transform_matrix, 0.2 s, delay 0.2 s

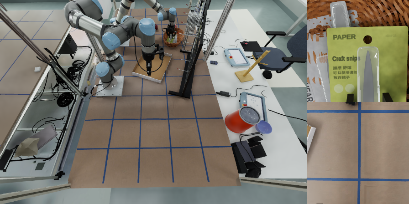R 402 -504 357, 0 0 -100, 1 -100 0, 88. L 651 348 37, 4 3 -100, -93 36 -3, 31. Camera 433 -1113 997, -1 48 -87, 100 -1 -1
right matrix: 1.000 0.009 0.003 0.402 0.009 -1.000 0.004 -0.504 0.003 -0.004 -1.000 0.357; gripper: 0.088
left matrix: -0.357 -0.933 0.043 0.651 -0.933 0.358 0.027 0.348 -0.041 -0.030 -0.999 0.037; gripper: 0.031

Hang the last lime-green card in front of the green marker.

left matrix: -0.356 -0.933 0.044 0.651 -0.933 0.358 0.027 0.348 -0.041 -0.032 -0.999 0.037; gripper: 0.000
